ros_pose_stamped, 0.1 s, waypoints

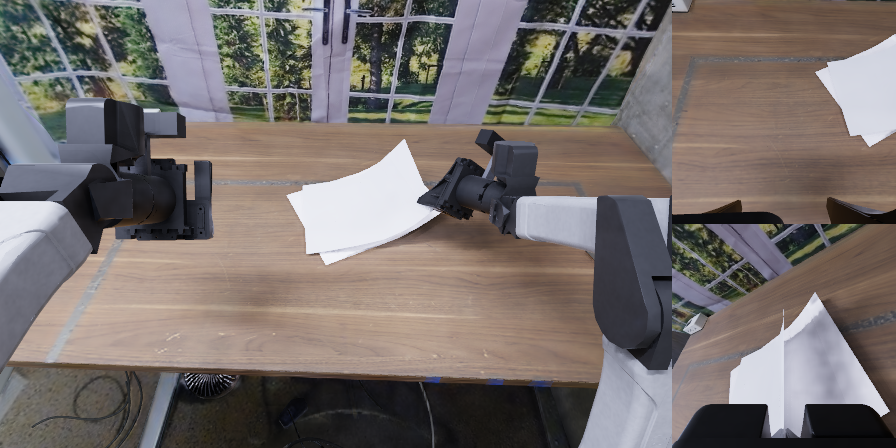R 520 -129 98, 76 52 -40, 18 -75 -64, 1. L 332 254 212, 73 1 -69, 2 -100 1, 74. Camera -46 19 629, 69 3 -73, 3 -100 -1
right_pose: {position: {x: 0.5201, y: -0.1294, z: 0.0983}, orientation: {x: -0.834, y: 0.070, z: -0.424, w: 0.347}}
right_gripper: {position: 0.0012}
left_pose: {position: {x: 0.3318, y: 0.2543, z: 0.2119}, orientation: {x: 0.918, y: 0.009, z: 0.396, w: 0.000}}
left_gripper: {position: 0.0740}

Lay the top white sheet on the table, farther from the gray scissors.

right_pose: {position: {x: 0.5139, y: -0.0583, z: 0.1587}, orientation: {x: -0.822, y: 0.068, z: -0.439, w: 0.355}}
right_gripper: {position: 0.0000}
left_pose: {position: {x: 0.3318, y: 0.2543, z: 0.2117}, orientation: {x: 0.918, y: 0.009, z: 0.395, w: 0.000}}
